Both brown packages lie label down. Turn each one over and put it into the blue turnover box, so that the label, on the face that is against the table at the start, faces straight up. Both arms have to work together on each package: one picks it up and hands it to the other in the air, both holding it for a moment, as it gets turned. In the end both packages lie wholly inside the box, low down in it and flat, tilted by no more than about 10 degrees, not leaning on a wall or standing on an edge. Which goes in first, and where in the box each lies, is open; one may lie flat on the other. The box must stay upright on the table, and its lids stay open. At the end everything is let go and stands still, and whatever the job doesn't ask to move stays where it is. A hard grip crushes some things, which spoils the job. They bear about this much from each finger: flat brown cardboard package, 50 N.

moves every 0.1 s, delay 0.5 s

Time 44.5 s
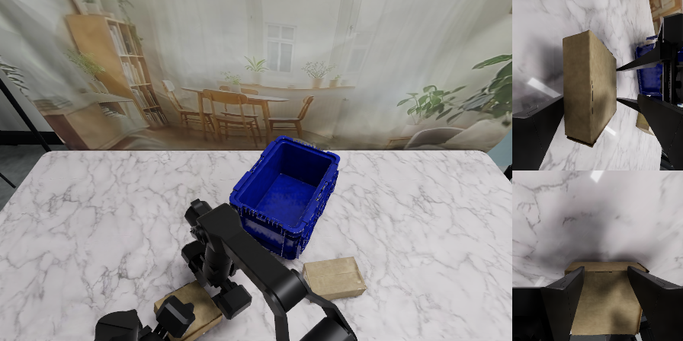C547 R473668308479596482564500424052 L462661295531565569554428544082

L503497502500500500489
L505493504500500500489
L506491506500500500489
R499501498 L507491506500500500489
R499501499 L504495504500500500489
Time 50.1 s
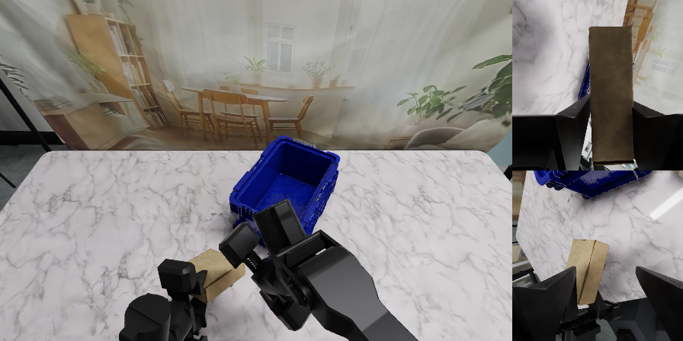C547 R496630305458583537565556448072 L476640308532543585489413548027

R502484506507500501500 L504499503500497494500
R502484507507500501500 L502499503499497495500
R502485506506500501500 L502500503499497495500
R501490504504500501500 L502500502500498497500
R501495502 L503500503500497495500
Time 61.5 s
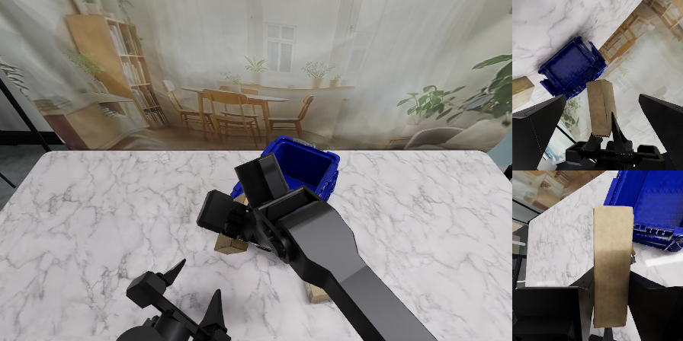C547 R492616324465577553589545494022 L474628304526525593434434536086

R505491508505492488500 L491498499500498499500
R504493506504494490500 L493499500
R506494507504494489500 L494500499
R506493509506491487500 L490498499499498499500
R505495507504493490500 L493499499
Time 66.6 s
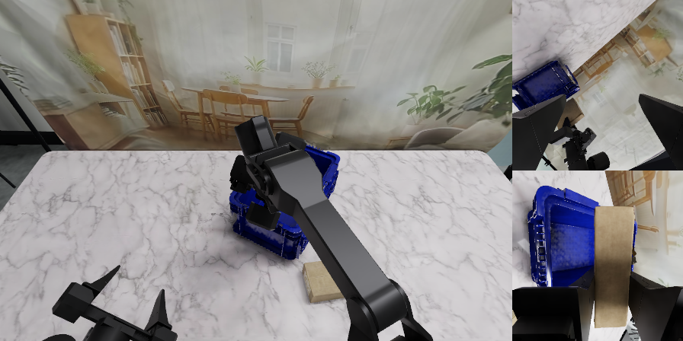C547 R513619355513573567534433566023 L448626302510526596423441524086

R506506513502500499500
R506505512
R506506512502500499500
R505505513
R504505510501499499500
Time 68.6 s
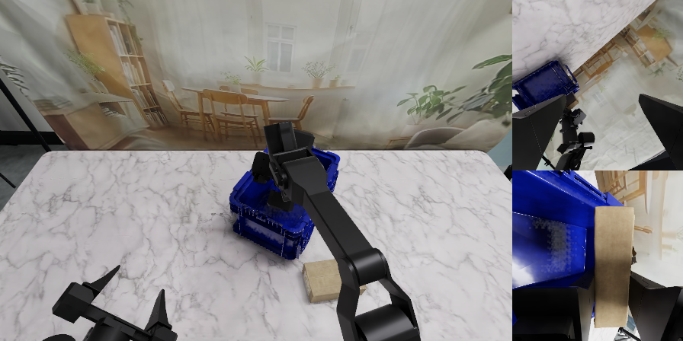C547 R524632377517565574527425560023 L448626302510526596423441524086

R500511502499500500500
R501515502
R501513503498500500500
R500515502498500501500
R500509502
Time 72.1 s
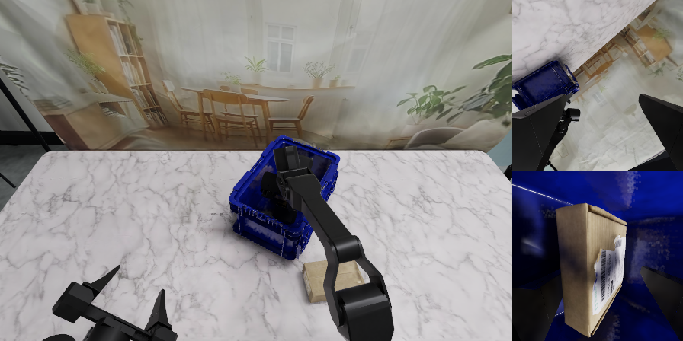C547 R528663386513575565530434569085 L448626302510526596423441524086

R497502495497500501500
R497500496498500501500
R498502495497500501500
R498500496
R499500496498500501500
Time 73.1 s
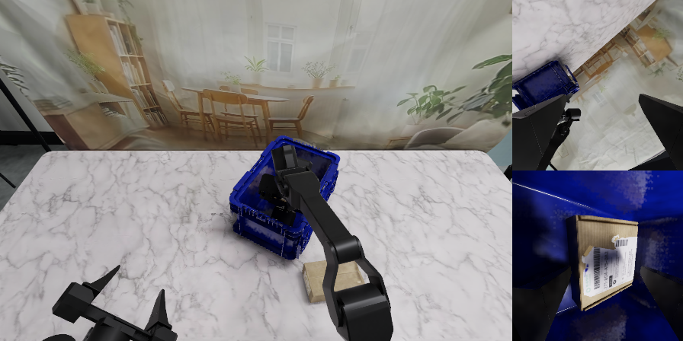C547 R526663381511580559532441574085 L448626302510526596423441524086

hold
hold
hold
hold
hold
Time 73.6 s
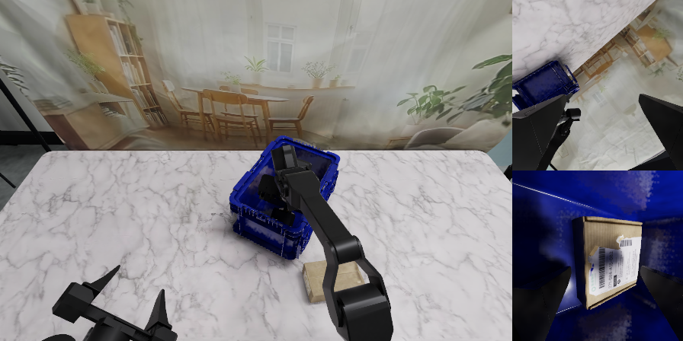C547 R525664380510581557533443575085 L448626302510526596423441524086

R500486501504499498500
R501470501509499496500
R502459501512500495500
R502453500513501495500
R501450498511501495500
R500446496510500495500
R493453482505500498500
R487462467500500501500
R487479471497500502500
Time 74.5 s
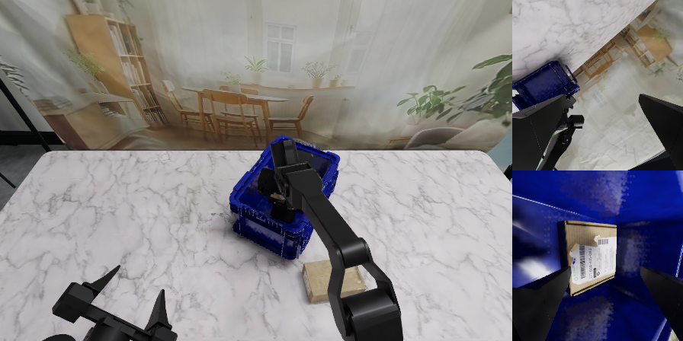C547 R526649381514572568529431566085 L448626302510526596423441524086

R493490482497500501500
R496494488
R495494487498500501500
R494494487498500501500
R494493487498500501500
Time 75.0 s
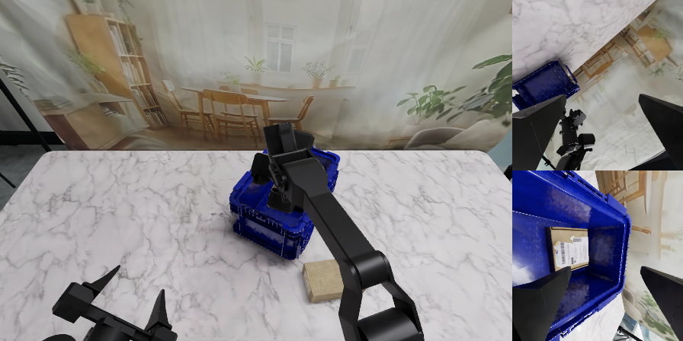C547 R521628372516566573527426561085 L448626302510526596423441524086

R495494488498500501500
R497496491
R497494490498500501500
R495494488
R495494487498500501500
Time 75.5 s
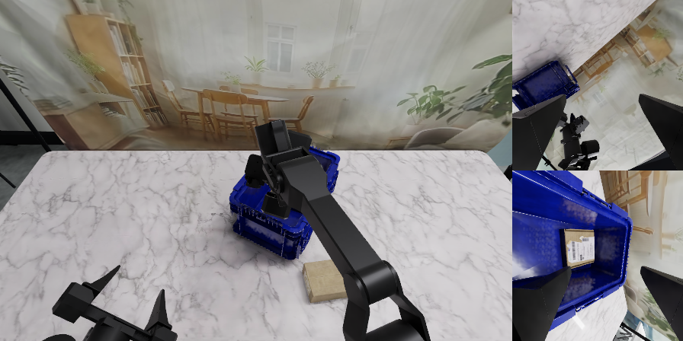C547 R519624366515569571528428563085 L448626302510526596423441524086

R495495487
R496494487498500501500
R496494487
R495493487498500501500
R496494490
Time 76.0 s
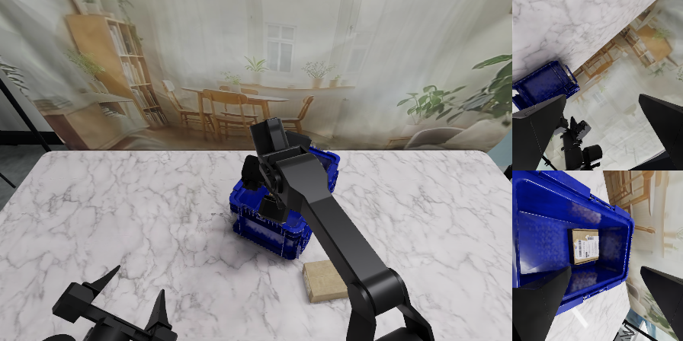C547 R517621360514571569529430565085 L448626302510526596423441524086

R500498490497500501500
R502501487497500502500
R503503485497500503500
R503503485497500503500
R502502486497500503500
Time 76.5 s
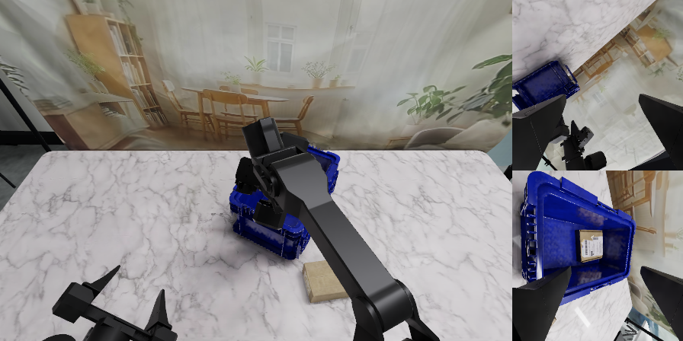C547 R514618354513573567530433568085 L448626302510526596423441524086

R503502485497500503500
R503502485497500503500
R502501490497500502500
R504504491497500502494
R507505490498501503494
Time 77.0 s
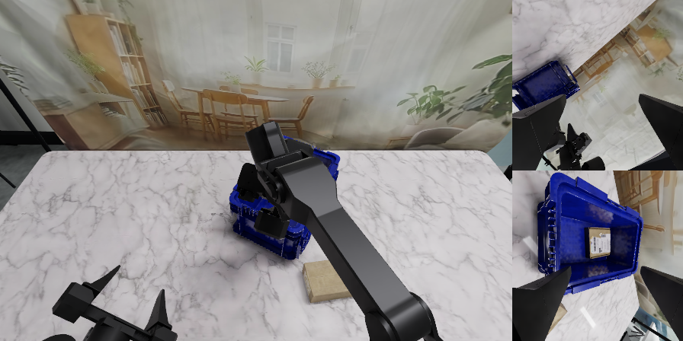C547 R516619347510577563533437571085 L448626302510526596423441524086

R507508489497501504494
R508507489497501504500
R508506489498501504500
R508507489497501504500
R507507489497500504500
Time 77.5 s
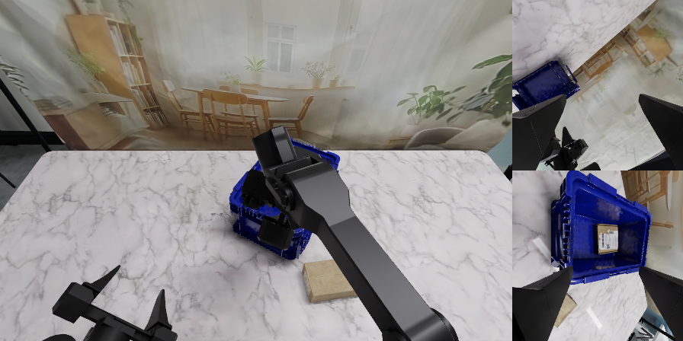C547 R518620341507580559536442573077 L448626302510526596423441524086

R505506491498500503500
R506507491498501503495
R507507490498502504495
R509508490497502504500
R507507489497501504500
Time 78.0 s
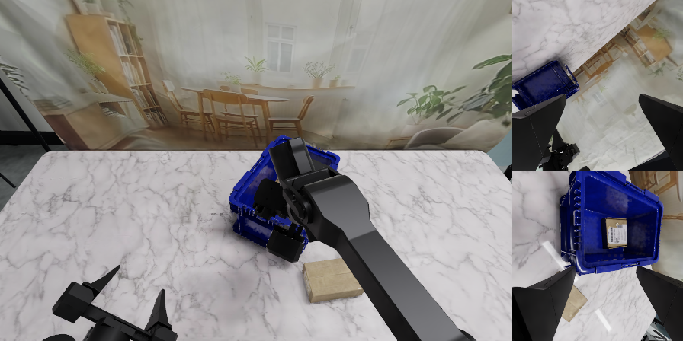C547 R522623336502583555542449575074 L448626302510526596423441524086

R507507489497501504500
R508508489497502504500
R508508490497502504500
R506506493498501503500
R506506493498501504495
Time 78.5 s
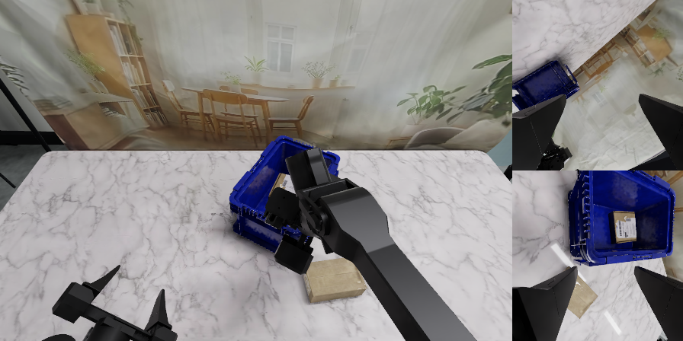C547 R525626331499585552547454576069 L448626302510526596423441524086

R507507492498502504495
R508509491497503505500
R509509492497503505500
R508509492498503505500
R509509492498503505500
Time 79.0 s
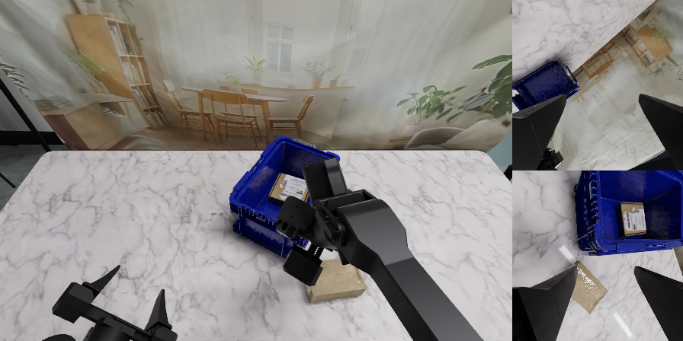C547 R529629326494587549552461576067 L448626302510526596423441524086

R507507493498502503500
R507508495498502503495
R508509496498503504495
R509510496498504505500
R509511496497504505500
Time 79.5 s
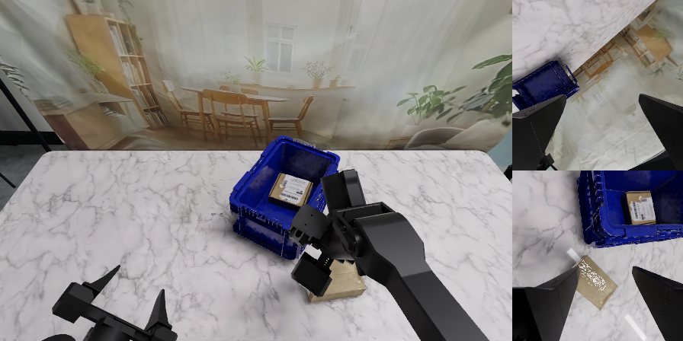C547 R533634322490588546559469574064 L448626302510526596423441524086

R510511496497504505500
R509510496498503505500
R508511498498503505495
R508511499498503505495
R508512500498504505500
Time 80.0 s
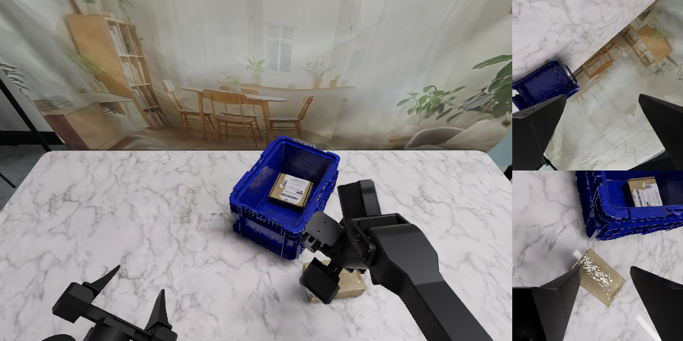C547 R537638319486589543565476572059 L448626302510526596423441524086

R508513499498504504500
R507512499499504504500
R508511500499503504500
R505508500499502503500
R503508500498502503495
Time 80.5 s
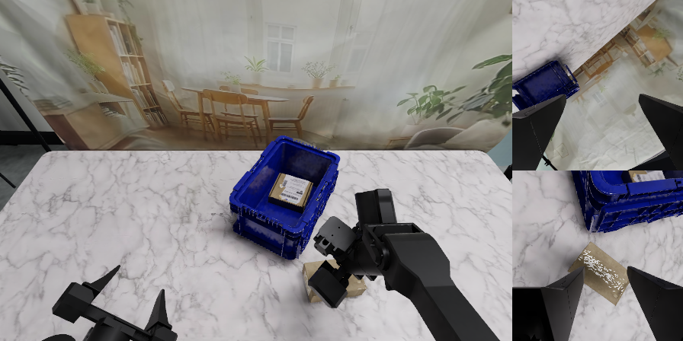C547 R542643318481589541572484568054 L448626302510526596423441524086

R501509500499501503495
R501510500499501503500
R502509500499501503500
R501507500499501503500
R501507500
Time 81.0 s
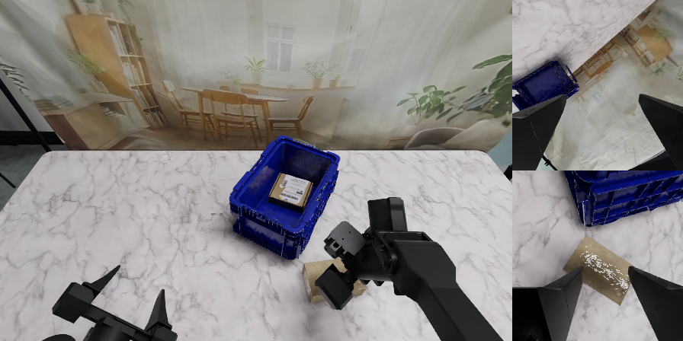C547 R545648318478589540576490564052 L448626302510526596423441524086

R500505500499501502500
R500506500
R501505500499501502500
R501505500
R501505500500500502500
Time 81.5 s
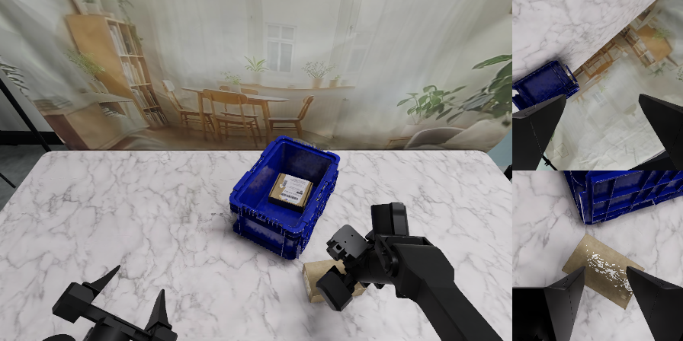C547 R545652318474588540578494563049 L448626302510526596423441524086

R501506500500500502500
R500506499499501502500
R501505500
R501504500499501502500
R501505501
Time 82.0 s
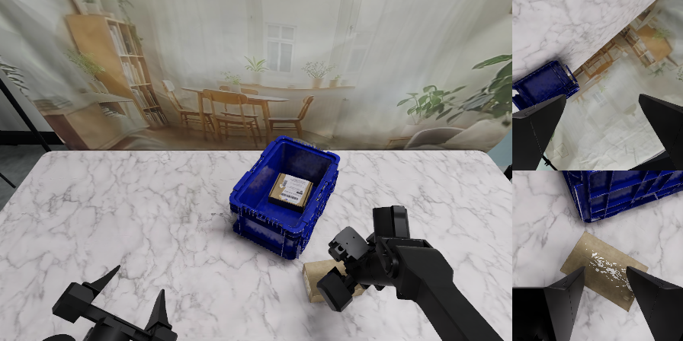C547 R545654318472588539579497562049 L448626302510526596423441524086

R500505500
R501504500500500501500
R501502499
hold
hold
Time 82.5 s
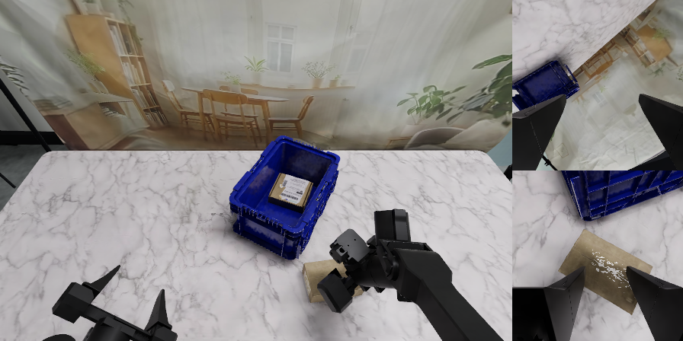C547 R546656318470587539580500560049 L448626302510526596423441524086

hold
hold
R499505502 L506500500497502500500
R499509504 L513501500495504501500
R499512504 L516501501494506501500
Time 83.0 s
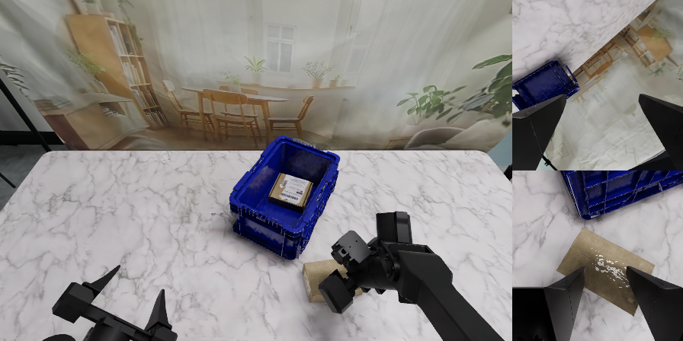C547 R546657318470587539580501560049 L448626302510526596423441524086

R500509504 L511501501495505501500
R500507502 L511500500495504501500
R500506500 L514500500495505501500
R500506500 L516501500494506501500
R500505500 L512501501495505501500
R499503499 L512501500495505501500
R497502497 L513502500494505501500
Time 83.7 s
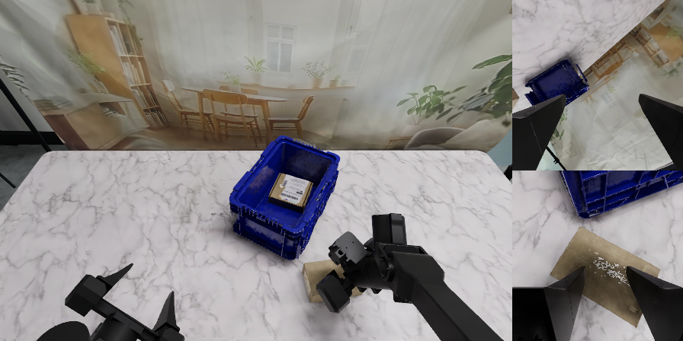C547 R546661320469587539580501561049 L454627302517534592426442535086

R497503496 L515501500494506501500
R497502497 L513501500495505501500
R494501496499501500500 L513502500495505502500
R492502493 L514503501494505502500
R491502491 L515501501494505502500
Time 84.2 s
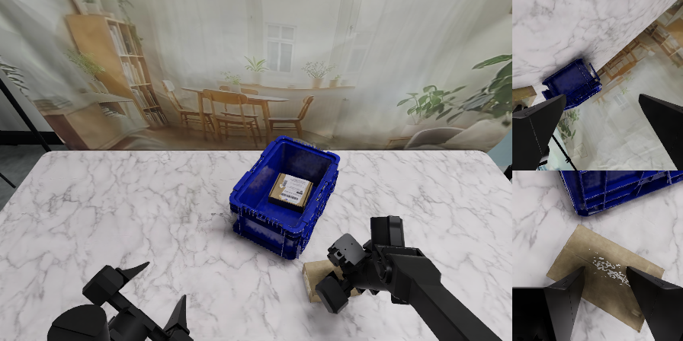C547 R545663320470587539580500561049 L461627302524544587431445547086

R493501493 L512502500495505502500
R491502492 L511502500496504502500
R489502491 L511502500496504501500
R487502489499501500500 L512501500496504501500
R488502489 L510502500495504502500
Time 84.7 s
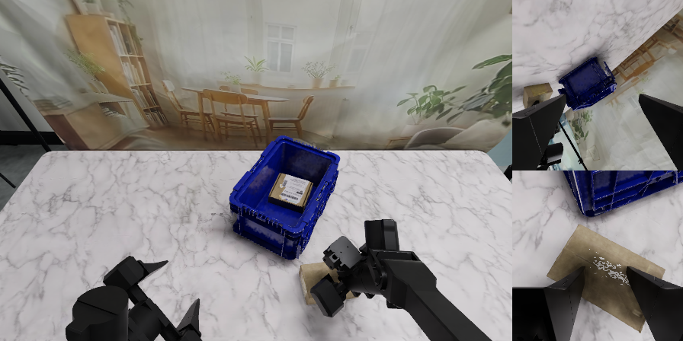C547 R543663318470587540580500560049 L468629302531553579438449559086

R489502490 L511502500496504501500
R489502490 L510502501496503501500
R489502490 L511503501496504502500
R489502489 L512502500496504502500
R488502489 L511503500495504502500
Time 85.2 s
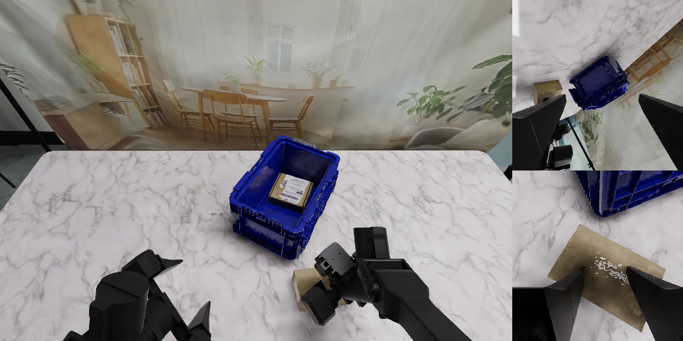C547 R537663314471587540581500559049 L473630302534560572443452567086

R489502490 L511502500495504502500
R489503490 L511503501495503502500
R489503489 L514504500495504503500
R488502489 L514505500494505503500
R489502490 L514504500495505502500
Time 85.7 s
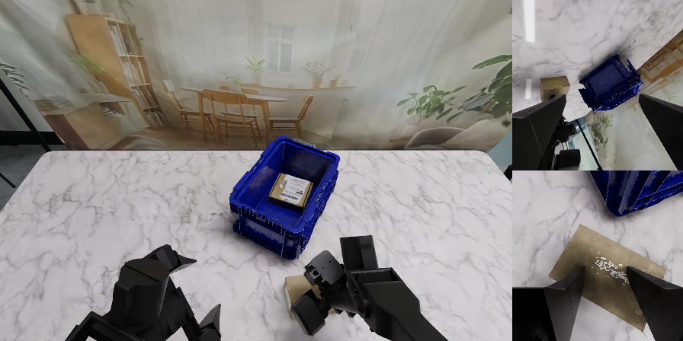C547 R532663309471587540581500559049 L479631302537566565450455574086

R492501492 L512505500495504503500
R494500494 L514505500495504503500
R496500495 L514506500494504503500
R496499496 L513506500494504503500
R499494497 L513506500494504503500
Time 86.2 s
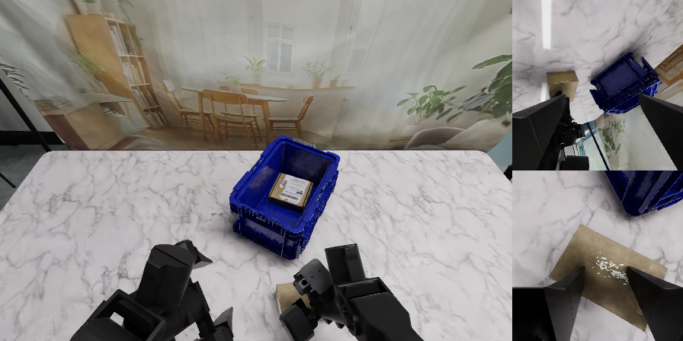C547 R526663305471587540581500559049 L485633302538573556457461581086

R502489497 L513507500495504503500
R505486498 L514507500495504503500
R504486499501501500500 L513506500495504503500
R502491500 L509504500496503502500
R505492499501500499510 L506503501497501501500
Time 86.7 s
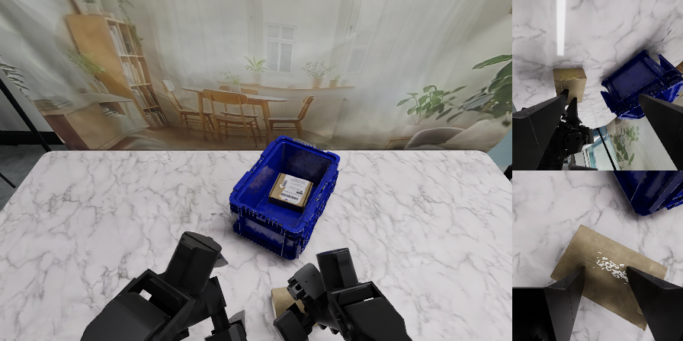C547 R524663303471587539581500559049 L491636302538581546465467588086

R509491498502500497510 L506504500497501501500
R511489498502501497505 L507504500497502502500
R512490498502501497500 L508504500497502502500
R512489498502501497500 L508503500497502501500
R511489497502501497500 L507503501497502501500
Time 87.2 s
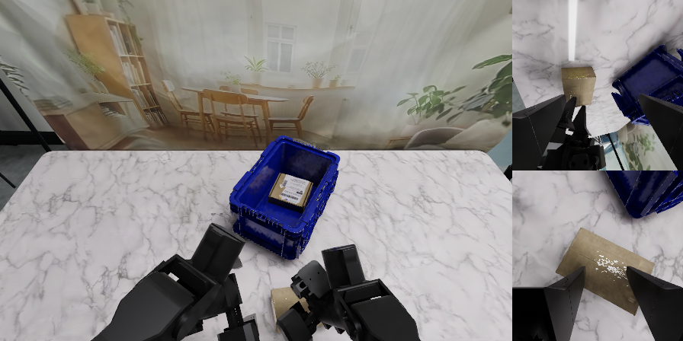C547 R526657302472587540581500558054 L496639302537585537471472592086

R511490497502501497500 L507504500497502502500
R510491499502501498500 L507504500498502502500
R510491498502501498509 L507503500498502502500
R510489498502502498508 L506504500497502502500
R511489498502502497505 L507503500497502502500
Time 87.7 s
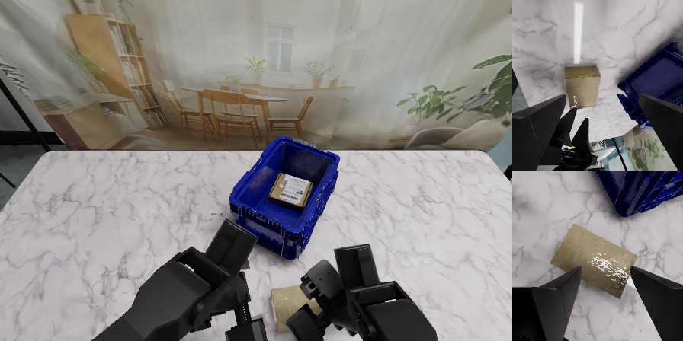C547 R532652301477587543582494557060 L500641302536588531474477594086

R511490498501501497500 L507504500497502502500
R512489497501501497500 L508504500497501501500
R512490497501501497500 L507504500497501501500
R511489498502501497500 L507505500497502502500
R510491498502502497500 L506504500497502502500
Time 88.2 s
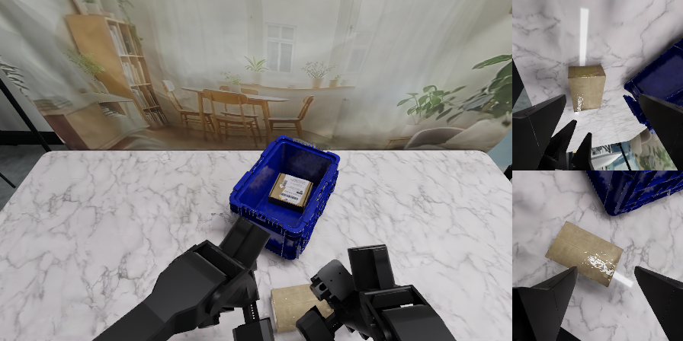C547 R537648300481587546583489555068 L503643302533591526478481596086

R510491497501502497508 L505504501498501502500
R510490497501501497508 L505505501498501502500
R511490498501501497505 L505507500497501502500
R511489498501501497500 L506505500497501502500
R512490497501502497500 L505505500497501502500
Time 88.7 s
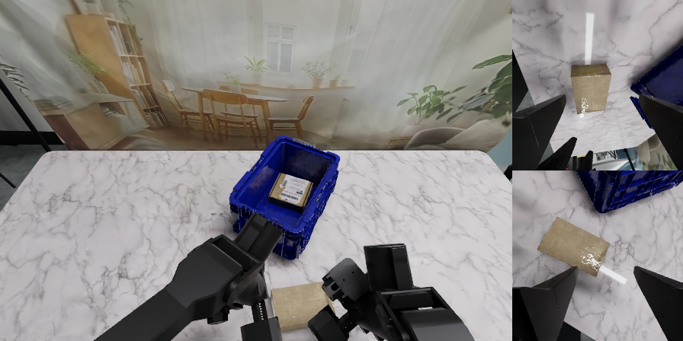C547 R542643299487586548583483553068 L506646302531593520482485597086

R512489497502502497500 L505506500497501502500
R511490498502502497500 L505506500497502502500
R509491498501502497500 L505505500497501502500
R508491498501501497508 L503505501497501502500
R508492498500501498508 L502506500
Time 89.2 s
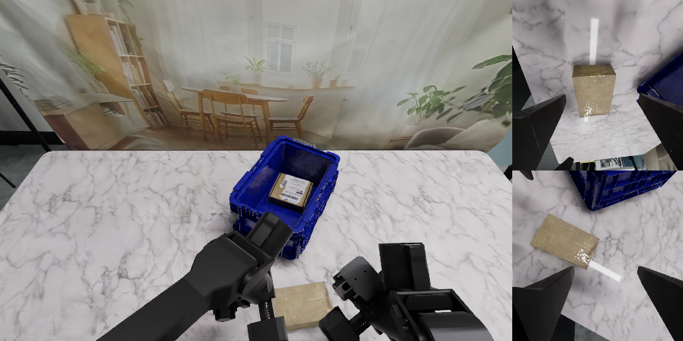C547 R547638298492586550583478551077 L509649301528595515484489598086

R508492498501501498505 L501506500498500501500
R507493498 L500506500
R506494499500501498500 L501504500498500501500
R506494499500501498500 L501504500
R505495499 L501503500498500501500
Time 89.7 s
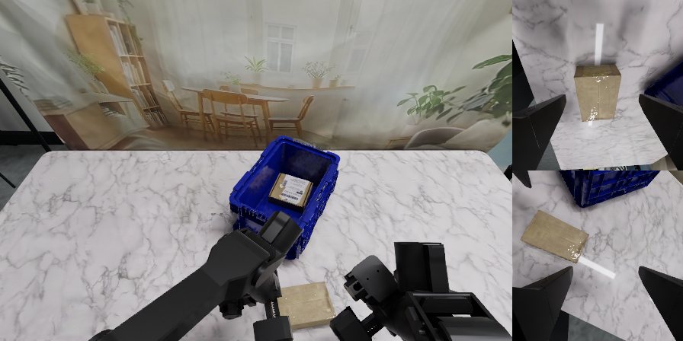C547 R552634297497586552583473549087 L510652301525596510486493599086

R504496499501501498500 L501503501
R504496499 L501502501499500501500
R504496499 L501503500
R504496499 L501503500499501501500
R503496499500500499500 L500502500
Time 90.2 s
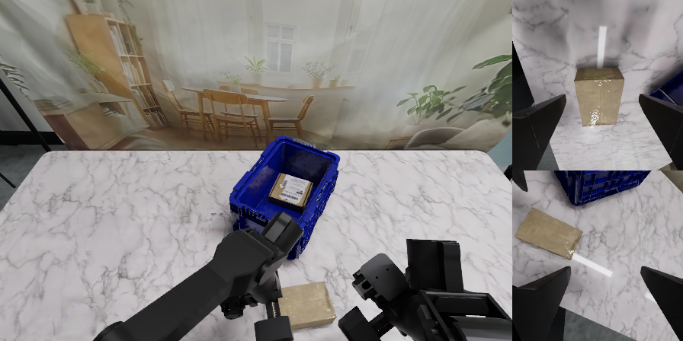C547 R555631296501585552583471547085 L511654301524597507486496599086

R504496499 L500502501499500500500
R504496499500501499500 L501503500
R504497499 L501503501499500501500
R503497499500501499500 L501503500
R503497499 L501502500499500501500
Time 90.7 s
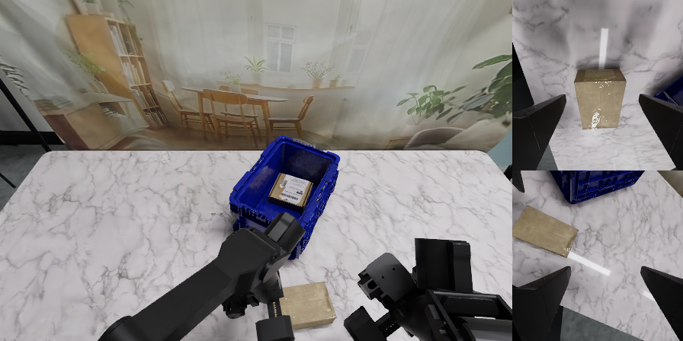C547 R557629296502585552583469546085 L511655301522597505487498599086

R503496499501501499500 L500503500
R503497499 L501502500
R502499500
hold
hold
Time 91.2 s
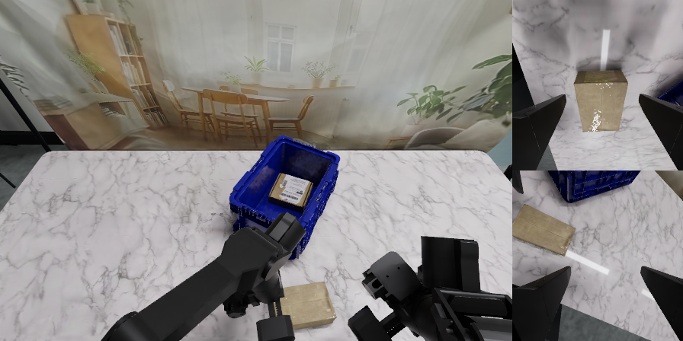C547 R559628295504585552583468545085 L511657301521598504487499599086

hold
L503503501
L506505501
L509506501
L509505501
